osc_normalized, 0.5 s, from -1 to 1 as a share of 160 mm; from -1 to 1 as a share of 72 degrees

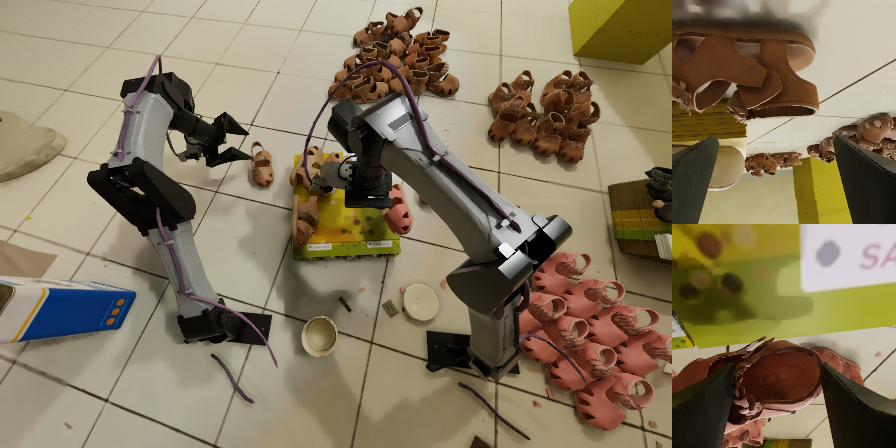R 348 -58 142, 9 0 -100, 99 5 9, 62. L 519 356 99, 21 -35 -91, 95 30 10, 87. Camera 93 8 612, 34 7 -94, 9 -100 -4

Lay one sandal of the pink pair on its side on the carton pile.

[-0.001, -0.001, 0.000, 0.000, 0.000, 0.000, -0.29, 0.004, 0.000, 0.001, 0.000, 0.000, 0.000, -1.00]
